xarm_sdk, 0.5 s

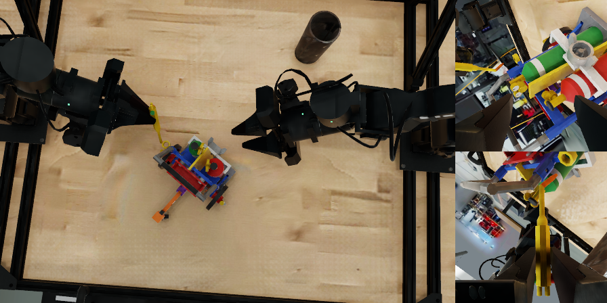R 30 -122 215, 15 89 -42, -79 -14 -59, 11. L 46 42 151, 21 -89 -39, 34 44 -83, 47. Camera 148 21 756, -12 -1 -99, -7 100 0
right.set_servo_cartesian([30.0, -122.0, 215.4, -125.4, 43.3, -35.8])
right.set_gripper_position(120)
left.set_servo_cartesian([46.2, 41.8, 150.6, -115.2, 23.3, -177.2])
left.set_gripper_position(503)

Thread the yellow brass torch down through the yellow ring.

right.set_servo_cartesian([33.2, -123.0, 208.0, -125.7, 44.4, -37.0])
right.set_gripper_position(0)
left.set_servo_cartesian([46.3, 41.9, 150.6, -115.3, 23.3, -177.2])
left.set_gripper_position(508)
